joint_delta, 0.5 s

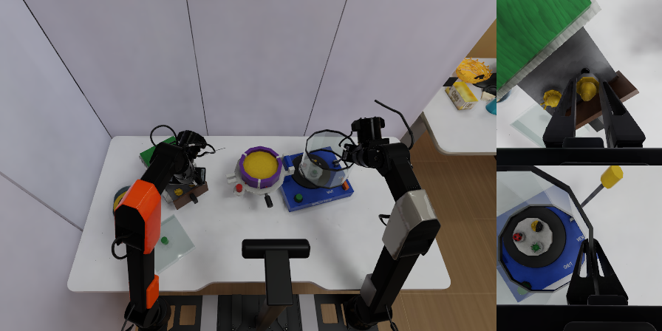R joints 9 107 -114 59 -15 17, 418 -311 210, 58 -17 -80, -24 -97 4, 4. L joints -21 112 -112 69 6 -18, 363 212 130, 26 -1 -97, -2 -100 1, 23. Camera -81 49 943, 53 -2 -85, -1 -100 2

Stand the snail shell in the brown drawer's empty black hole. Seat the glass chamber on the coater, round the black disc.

R540530545412479532496 L500499502497500501477
